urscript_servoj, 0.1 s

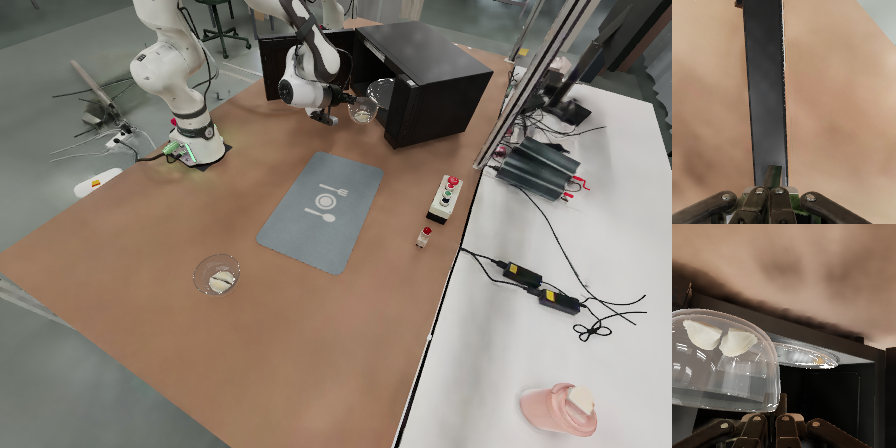R joints 9 11 26 -141 130 137 9, 421 -98 162, 28 87 -40, -96 23 -17, 6. L joints -35 -9 -42 -123 -5 116 60, 112 23 300, 1 0 -100, -72 69 0, 0. Camera 830 -1097 772, -23 55 -80, 88 47 6
servoj([0.1552, 0.2007, 0.4545, -2.4602, 2.2774, 2.3989, 0.1629]) # right
rq_move(237) # right
servoj([-0.6188, -0.1515, -0.7367, -2.1520, -0.0864, 2.0179, 1.0505]) # left
rq_move(255) # left

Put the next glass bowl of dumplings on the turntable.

servoj([0.2092, 0.2261, 0.4985, -2.4348, 2.2516, 2.4102, 0.1638]) # right
rq_move(255) # right
servoj([-0.6193, -0.1465, -0.7375, -2.1641, -0.0881, 2.0248, 1.0516]) # left
rq_move(254) # left
